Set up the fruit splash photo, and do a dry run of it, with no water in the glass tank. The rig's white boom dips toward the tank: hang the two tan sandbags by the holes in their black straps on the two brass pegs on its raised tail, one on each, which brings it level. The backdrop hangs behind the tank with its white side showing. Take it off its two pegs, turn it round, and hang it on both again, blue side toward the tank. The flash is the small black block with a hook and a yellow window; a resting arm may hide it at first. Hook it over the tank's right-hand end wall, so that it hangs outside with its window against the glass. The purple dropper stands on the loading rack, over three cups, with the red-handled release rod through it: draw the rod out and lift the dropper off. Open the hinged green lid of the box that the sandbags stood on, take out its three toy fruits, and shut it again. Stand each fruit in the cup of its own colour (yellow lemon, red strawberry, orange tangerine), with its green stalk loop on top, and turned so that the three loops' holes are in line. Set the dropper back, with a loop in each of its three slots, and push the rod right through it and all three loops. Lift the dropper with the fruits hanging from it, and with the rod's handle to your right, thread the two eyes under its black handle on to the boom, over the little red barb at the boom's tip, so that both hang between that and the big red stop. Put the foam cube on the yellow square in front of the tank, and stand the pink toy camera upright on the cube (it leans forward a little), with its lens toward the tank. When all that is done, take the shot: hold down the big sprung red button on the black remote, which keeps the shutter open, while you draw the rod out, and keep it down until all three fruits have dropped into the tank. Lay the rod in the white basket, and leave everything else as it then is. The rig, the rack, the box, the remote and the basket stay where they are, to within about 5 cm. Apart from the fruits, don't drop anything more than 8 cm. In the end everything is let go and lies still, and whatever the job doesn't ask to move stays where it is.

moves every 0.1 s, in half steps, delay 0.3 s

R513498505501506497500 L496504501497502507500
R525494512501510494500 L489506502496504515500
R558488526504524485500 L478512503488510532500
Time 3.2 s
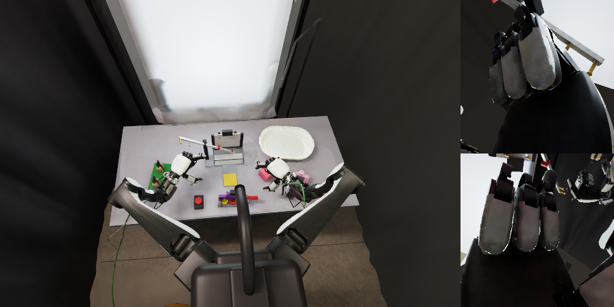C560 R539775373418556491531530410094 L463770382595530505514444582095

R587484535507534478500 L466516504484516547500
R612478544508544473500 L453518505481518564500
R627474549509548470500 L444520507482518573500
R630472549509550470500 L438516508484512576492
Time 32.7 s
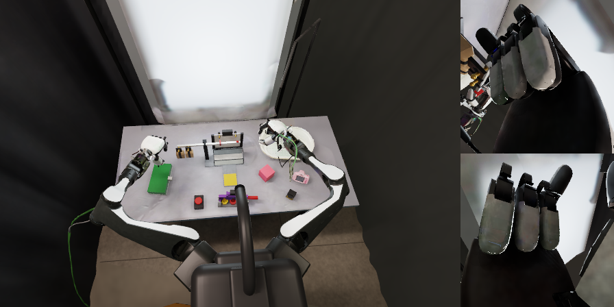C560 R537770431409542499503505400036 L415765396552585510518477596044

R475508505 L502482460516516562500
R493504504 L504484459514516563500
L501482458512518564500
L502486457511516563500
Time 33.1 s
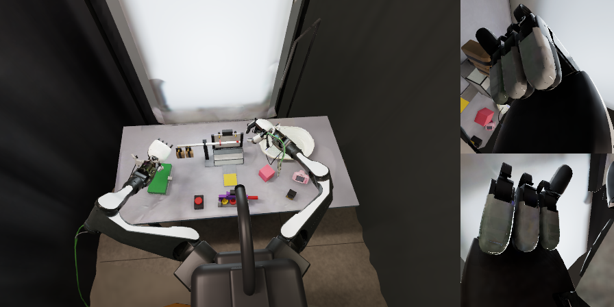C560 R523774434407535491510499400036 L413761391508598521543478588044

L501486458511516565500
L501488458508514565500
L503492462505512557500
L502494467504510548500
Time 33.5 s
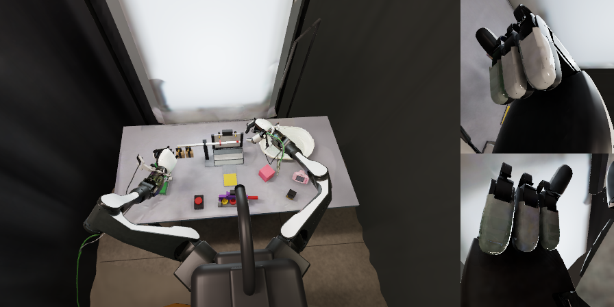C560 R523774435407535491510500400036 L411757384464587533561495579044

L503496476501506533500
L502502482499504520500
L503502491500502507500
L501504494
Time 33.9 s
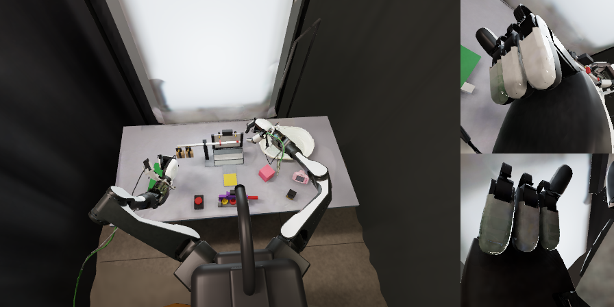C560 R523774435407535491510500400036 L410753378435564542565517574044

hold
hold
hold
R493504500
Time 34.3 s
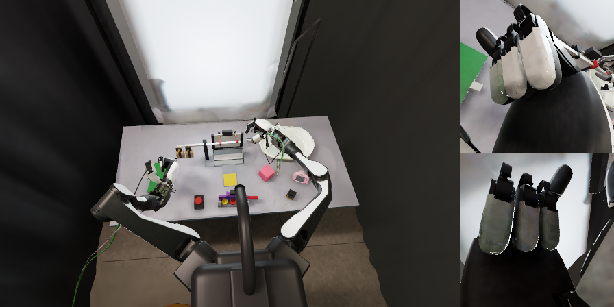C560 R523774435407535491510500400036 L410753377432560543565521573044

R486506500
R472514497
R458522495
R459520494
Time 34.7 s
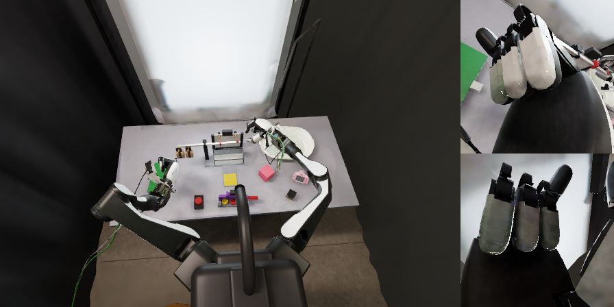C560 R523774435407534491509500400036 L410753377432560543565521573044

R467514494
R483508497500500500465
R494504499499500498465
R499500498500500500481
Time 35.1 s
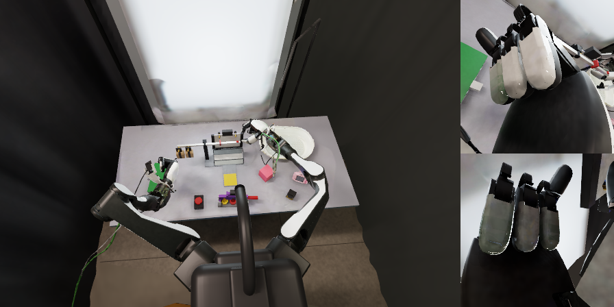C560 R516776434406534491510500400036 L411753377432560543565521573044

R500502500499500498494
R500502500499500498494
R502502499499500498494
hold
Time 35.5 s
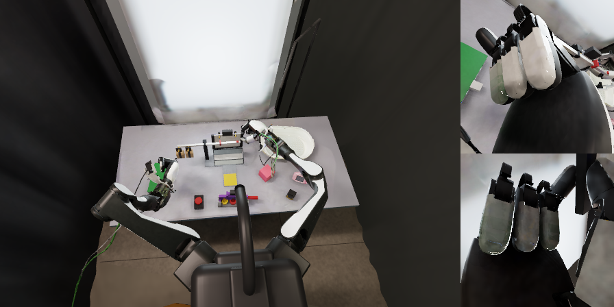C560 R515777434406534491510500400009 L411753377432560543565521573044

R501504497
R502498499
R503492501
R504496495
R506498491
R504500481
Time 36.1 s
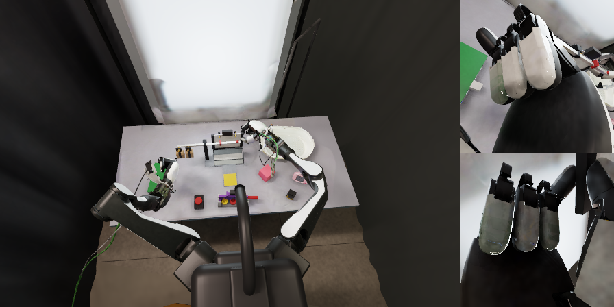C560 R515777434406534491510499400009 L411753377432560543565521573044

R504498473
R502496474
R501498480
R500490490
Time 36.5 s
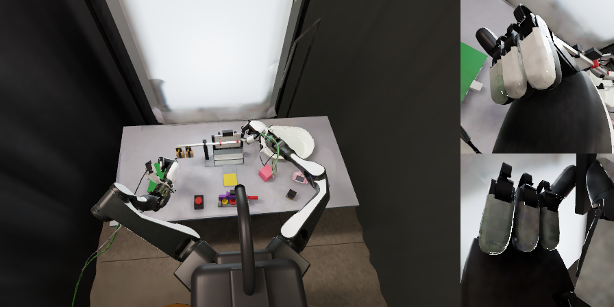C560 R516776433407535491509500400009 L411753377432560543565521573044

R499480496
R501462497
R500444500
R500424500
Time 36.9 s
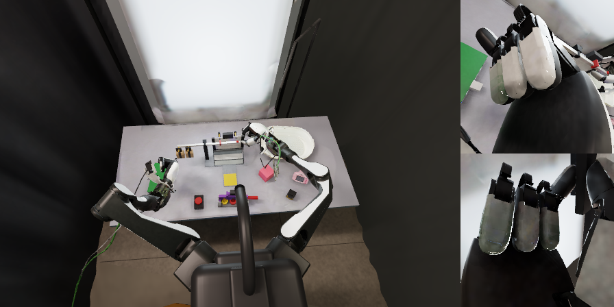C560 R516776429407536491509499400009 L411753377432560543565521573044

R502414499
R503400486499498513494 L516498502497504499500
R506388474496496519494 L531498503494508499500
R513386479505496521494 L564494505491516497500
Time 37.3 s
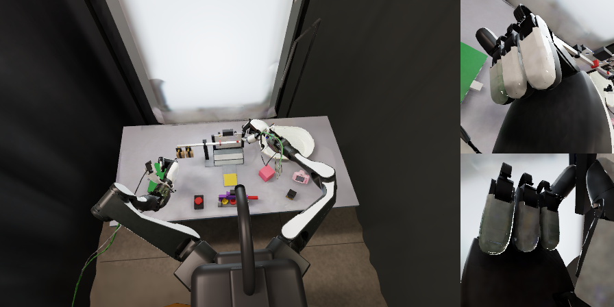C560 R516767429407536491510499400009 L411753377432560543565521573044

R513386491513498520494 L585488508488522493500
R506394469523486520494 L607482507485528488500
R501404444537470519494 L613478506483530490500
R509438424550458502494 L612474504483532490500
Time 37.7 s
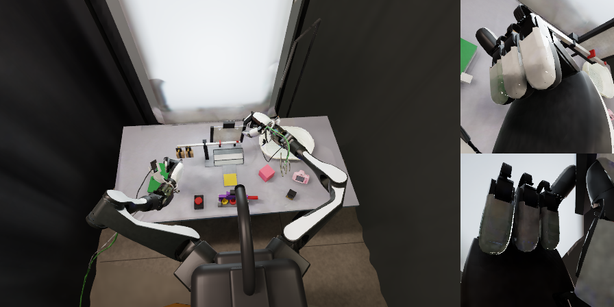C560 R516746425404524488512499401009 L419754377437564544571524567044

R519466417559452487494 L612474501482532488500
R531500421557446481494 L613468498480534489500
R538520424551442482494 L619464497479536490500
R531558443538448481494 L632456495474540491500
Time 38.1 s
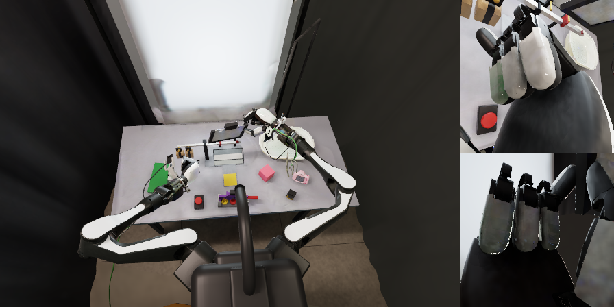C560 R517731415407524473533526409009 L440751378450573547584527547044

R520590455529452478494 L641452494469544494500
R501596470513462484494 L648446494466544499496
R491590480504472492494 L651444491463546503500
R488564489501482497494 L657444492464546508500
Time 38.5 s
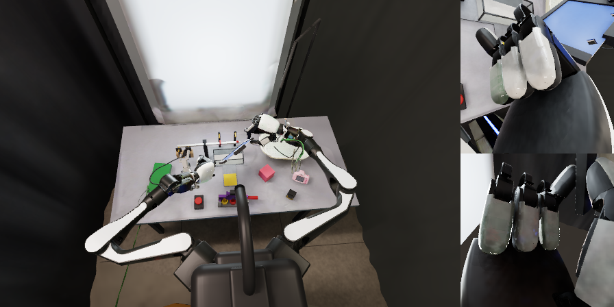C560 R523737401425547453566545440009 L462746375466585541594527522044

R489544491499488498494 L657450492460542513500
R492520496 L653466497459540521500
R494504499 L653480500456538528500
L632504509461532531500
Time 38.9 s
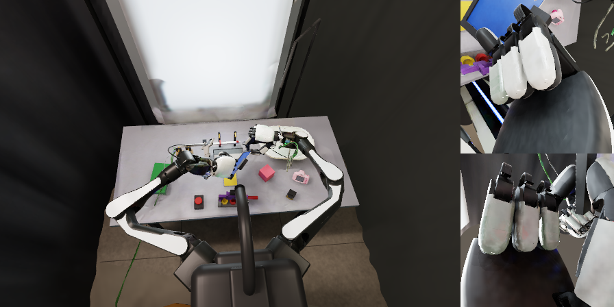C560 R523753397438555443579542454009 L487738373473594523595530491044

L615524516465526534500
L581530513478518527500
L551524507488512518500
L522512500494506509500
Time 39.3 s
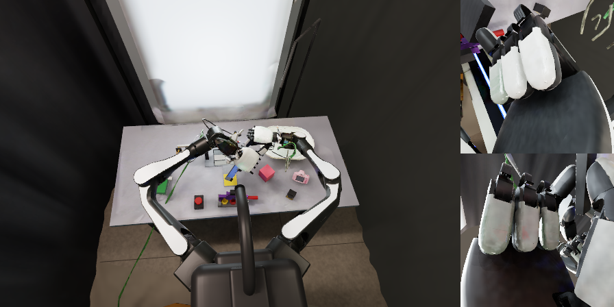C560 R523755397439555442580541456009 L509736375462592504586537465044

L508502502
hold
hold
hold
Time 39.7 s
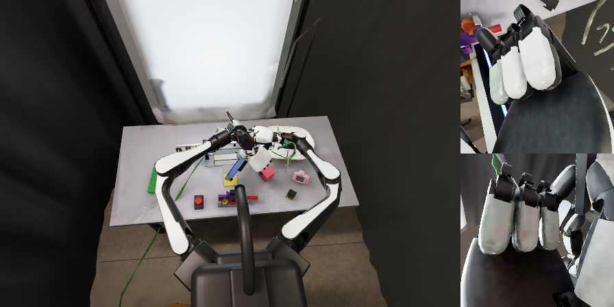C560 R522755397439554442579542456009 L518739376452588500579542455044

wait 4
L497506499
L494510499
L488520496
L483530492501500497500
L478536493
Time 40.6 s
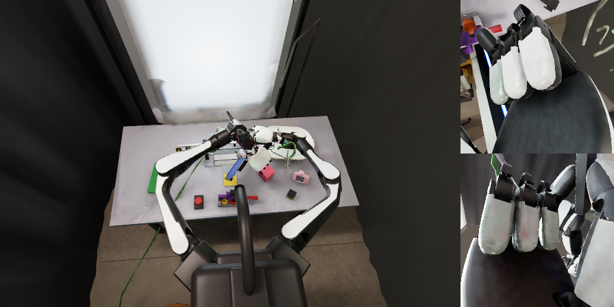C560 R522755397439554442579542456009 L518740376452588499579543456044

L476536492
L482528495
L488518496
L494508499501500497460
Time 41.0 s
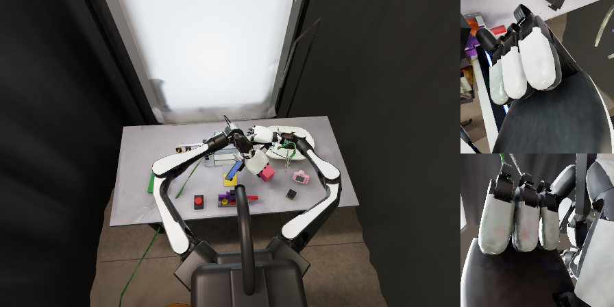C560 R522755397439554442579542456009 L515745375453588500579542455044

L497504499501500497460
L499502498500500500473
L500502500500500500489
L502502499500500500489
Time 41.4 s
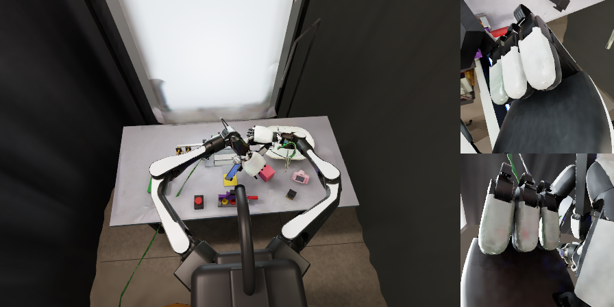C560 R522755397439554442579542456009 L513748375453588500579542456022

L501502497500500500489
R500500500500500500527 L501502497
R500500500500500500527 L502500499
R500500500500500500519
R502500499500500500512
R500500500500500500508
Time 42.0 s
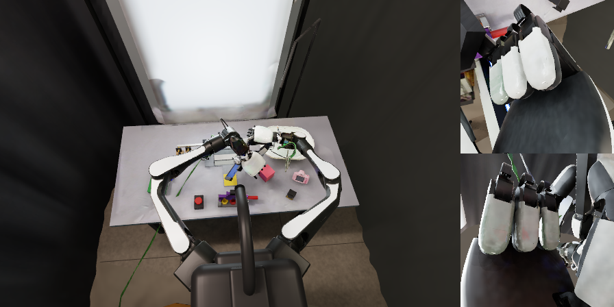C560 R522755397439554442579542456014 L513748375454589500579541456015

R500500500500500500506
R500502500500500500505
R500502500500500500505
R500500500500500500505
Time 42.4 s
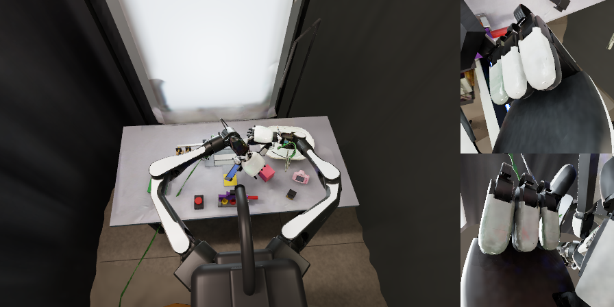C560 R522754397439554442579542456025 L513748375453588499579542456015

R512492511500500500505
R522482521
R527478530
R529476531
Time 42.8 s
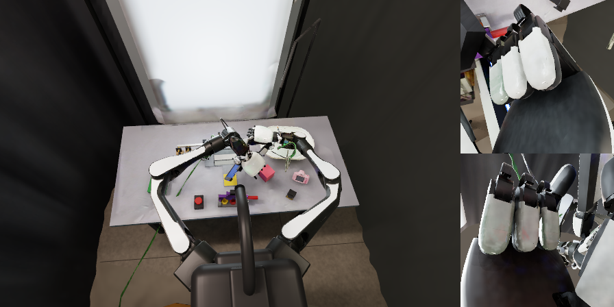C560 R522754397439553442579543456026 L513748375453588499579542456015

R532490519497504492500
R533504506493504486500
R562516494480510470500 L502492503501494494490
R587520489469516458500 L507482507502490492490
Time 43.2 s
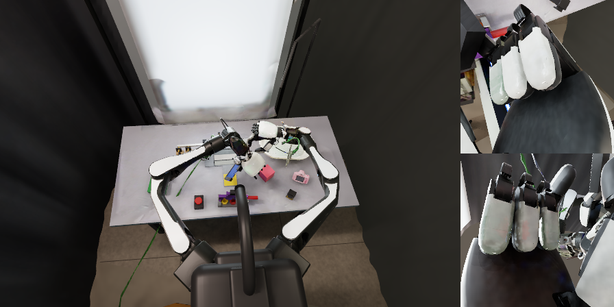C560 R528750401439553441579541455027 L513748375453588499579542456015

R619526489464524447500 L516456516506478481490
R634528487461526442500 L523438523508468473490
R638530486461528439500 L525418536511456463490
R637530484462530441500 L523406545512448461490
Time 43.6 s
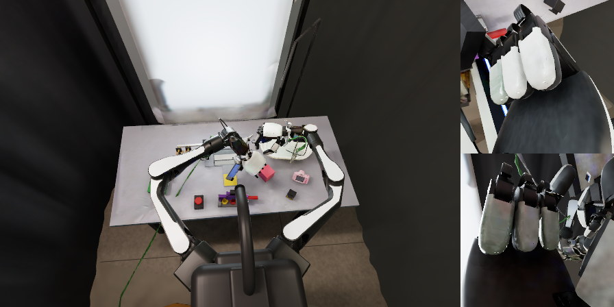C560 R540754399447554434582513444027 L514746375457590498583539460015

R633530482464530440500 L509408559510440462490
R631530479463530438500 L496416565507434464490
R613524481469528444500 L480432574502432467490
R597522482473524450500 L470442576499432470490
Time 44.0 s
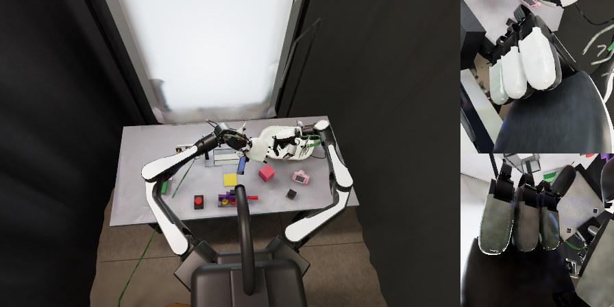C560 R566760394456552427564461434027 L519731381480598491598519491015

R563514489481516465500 L462454579495432472490
R537508494487510477500 L456460585496430473490
R512502499494504492500 L454470585494430473490
L453478583495432475490
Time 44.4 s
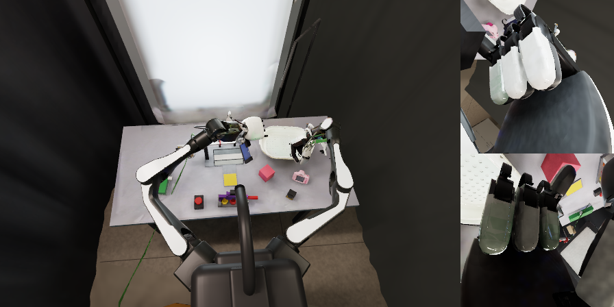C560 R588765390461551423530429437027 L516719393508599485592498539015

L450494580495432475490
L448508576494432477490
L447538565487432485490
L449562554480432489490
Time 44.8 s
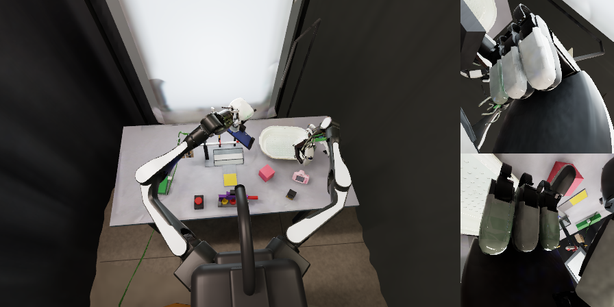C560 R591765389462550422524424439027 L508714408536592489560486579015

L462588536476442497490
L472602524475452502490
L485610520482466505490
L489610522490478507490
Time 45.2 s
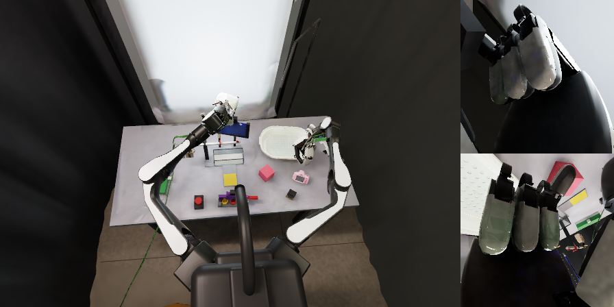C560 R591765389462550422524424439027 L499721420552585501515490598015

L494600519496488505490
L496588515499494506490
L497574509
L498566504
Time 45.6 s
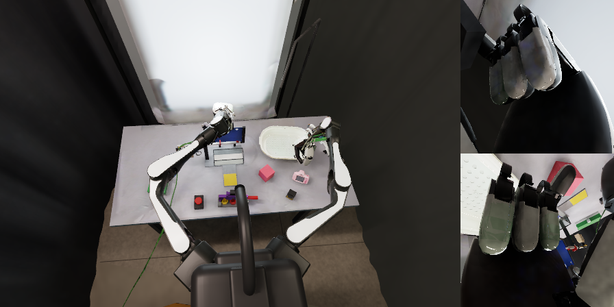C560 R591765389462550422524424439027 L496741424551586504492500600015

L498556501
L497548499
L498534501
L498522501
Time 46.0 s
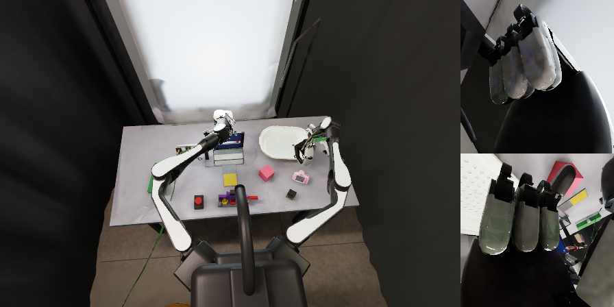C560 R591765389462550422524424439027 L496755426550587504490501600015

L499510503
hold
hold
hold
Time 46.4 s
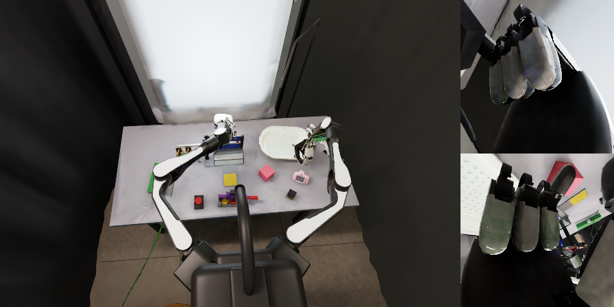C560 R591765389462550422524424439027 L495761426549587504490501600015

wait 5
L501502502502500499490
L501504509504502499490
L499504513
L497502514
L498500516
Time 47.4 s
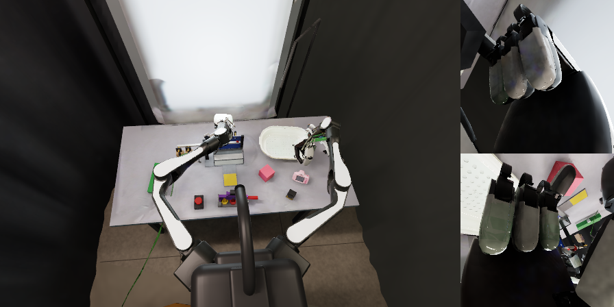C560 R591765389462550422524424439027 L496761426550587505490500600015

L500500514
L502500513
L502500513
L501500512
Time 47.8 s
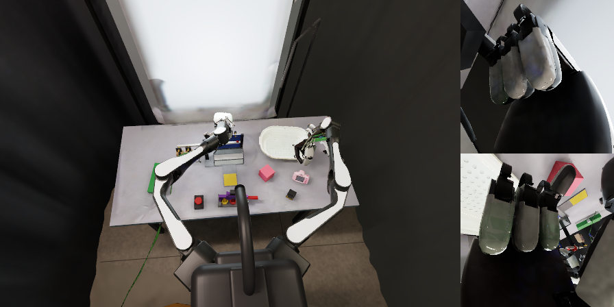C560 R591765389462550422524424439027 L495762429550587506491499600015

L501498509
hold
hold
hold
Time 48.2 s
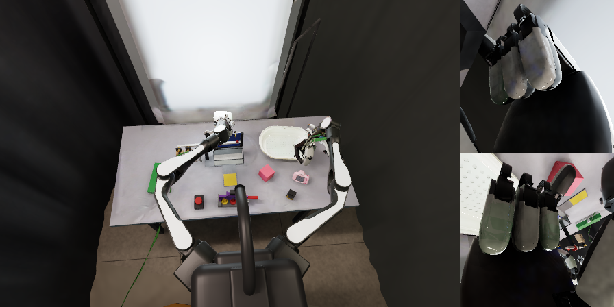C560 R591765389462550422524424439027 L495762432550587506491499600015

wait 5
R501506494503494505500 L499504498
R500512490507490510500 L499508498
R500520478514482517507 L497508499500500500530
R499528467521474524507 L500504500500500500530
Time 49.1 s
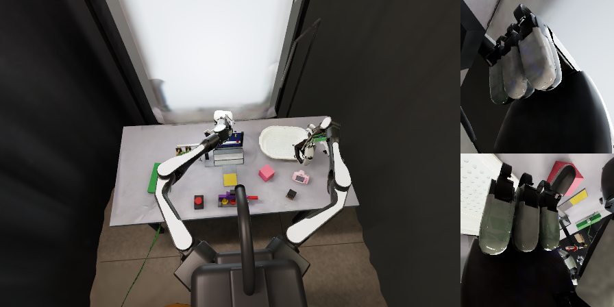C560 R590765389462550423525425439027 L495762432550586506491499600015

R498532455525470526517 L494496499500500500521
R500534450527470525516 L491488497500500500514
R500530447527472522523 L478468496498498501509
R497528446527476518519 L465450495498498501507
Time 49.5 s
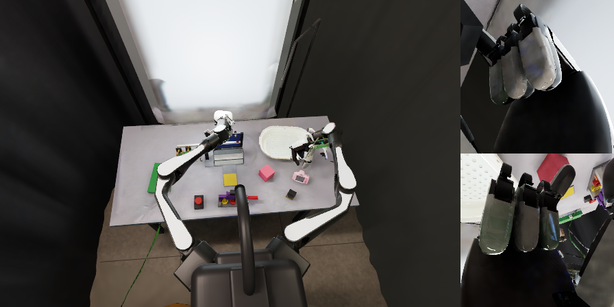C560 R588770387467556424546439435030 L495762432550586506491498600027

R496528445525478515523 L428438483491486504506
R493528444525478515518 L392438469481474511505
R491530441526478514513 L367456457473466514505
R488530436527478515509 L360476450471464515500
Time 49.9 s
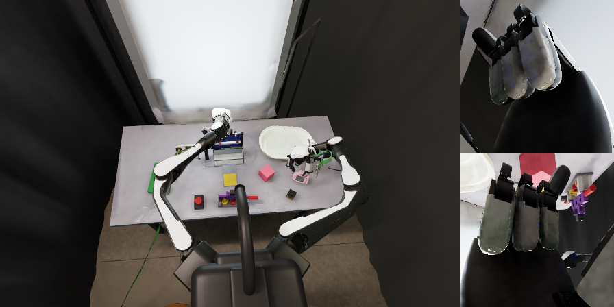C560 R586776380474569433570466437048 L491756431548587505491500600034

R486532437525482515507 L358494444471464515500
R487534441523484513506 L359504441470466516500
R490528456517490510505 L357510440470466516500
R490522463507496510505 L360512440471466515500
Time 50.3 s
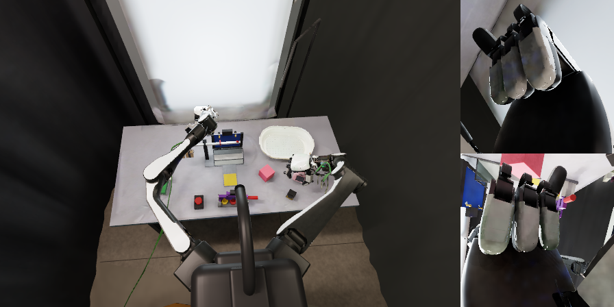C560 R584782372477583449583489445059 L468748423538592498471514595035

R494512480 L359518439471466515500
R498506489 L359522439471466515500
R498502497 L359526439472466516500
L358530437472466519500
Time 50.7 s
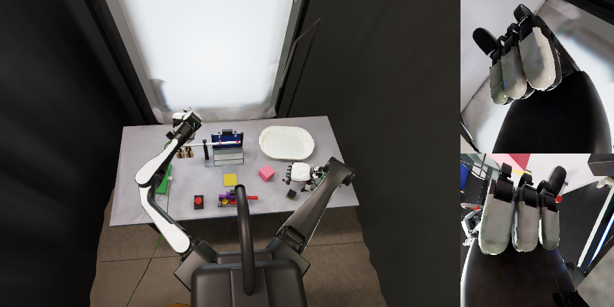C560 R583786366475587458587501450060 L442749412529595486451527583035

L360534436473468521500
L362536436476468521500
L363538434477468523500
L363538434477468523500
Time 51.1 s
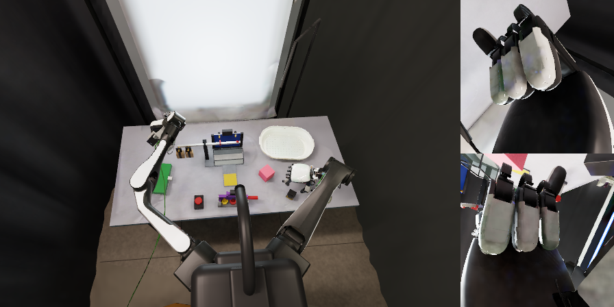C560 R582787365474587457587501450060 L416754401522594474432534565035

L376534439479472522500
L390530444482476520500
L423520461487484513500
L452514475492490510500
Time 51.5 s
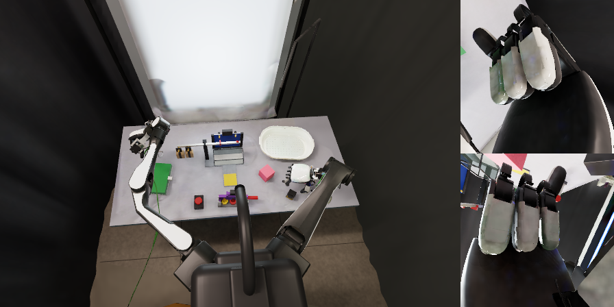C560 R582787365474587457587501450060 L391761389515592463417532545035

L479508490496496505500
L496506498
hold
hold
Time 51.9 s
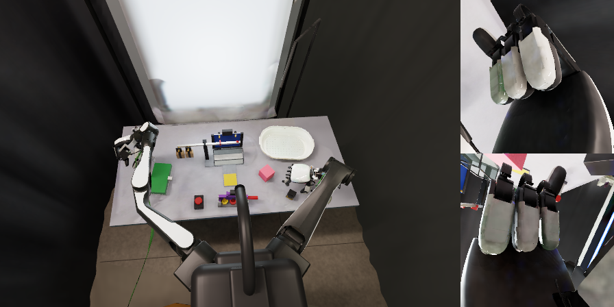C560 R582787365474587457587501450060 L376764382511590458410527534035

hold
hold
hold
hold
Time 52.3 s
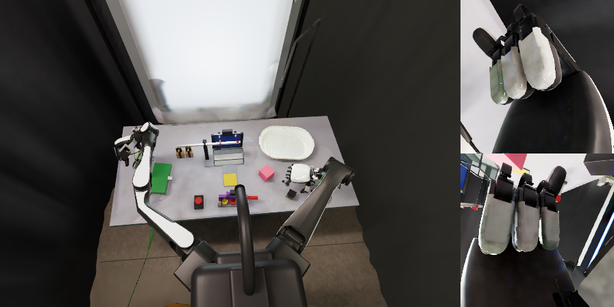C560 R582787365474587457587502450060 L376764382510590457410527534035

R501504497
R499510496
R495522489
R493532483
R491538480
R491538480
R493530483
R497522488
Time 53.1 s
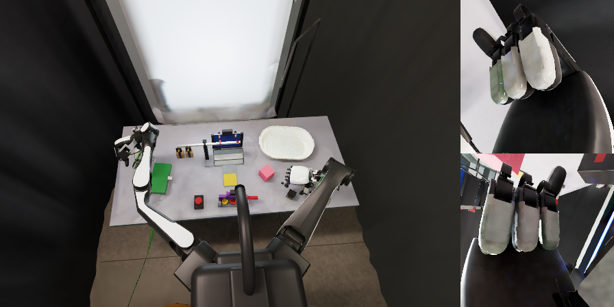C560 R581791363474587458587502451060 L376764382510590457410527534035

R498512494499500498460
R501504497499500498460
R500500500500500500460
R500500500500500500466
